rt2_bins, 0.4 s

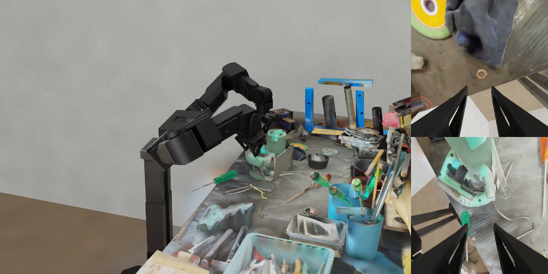R 421 -166 136, 5 37 -93, 79 -58 -19, 47. L 410 259 62, 1 -1 -100, -53 -85 1, 44. Base. Camera 638 -1829 800, -21 91 -34, 97 23 0

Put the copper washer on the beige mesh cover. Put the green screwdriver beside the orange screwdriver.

0 89 128 112 130 131 129 131 128 128 128 129 128 127 144 128 128 128
